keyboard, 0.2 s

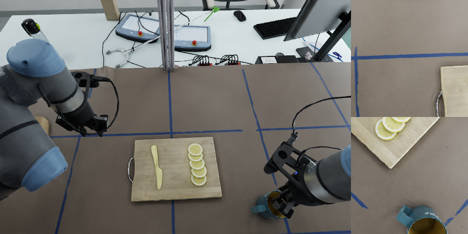R 287 560 79, 0 100 0, 69 0 72, 40. L -264 546 266, -4 100 0, 100 4 -1, 50. Camera 759, 0 86 51, 100 0 0

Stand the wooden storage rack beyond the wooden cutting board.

L> a51 r16 w26
